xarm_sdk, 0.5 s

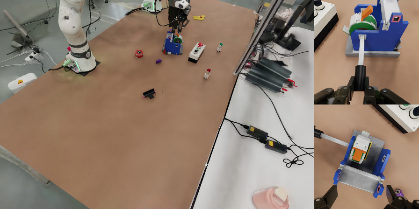R 424 -25 174, 4 -4 -100, 66 -75 6, 88. L 425 154 91, 18 -58 -79, -95 -33 2, 20. Camera 859 -1163 863, -24 55 -80, 88 47 6
right.set_servo_cartesian([423.7, -24.8, 174.3, 176.7, -0.3, 41.0])
right.set_gripper_position(850)
left.set_servo_cartesian([425.5, 154.5, 91.1, 178.6, -37.5, -70.2])
left.set_gripper_position(198)

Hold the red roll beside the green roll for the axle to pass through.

right.set_servo_cartesian([384.6, -121.5, 158.5, 172.3, 3.1, 57.3])
left.set_gripper_position(3)
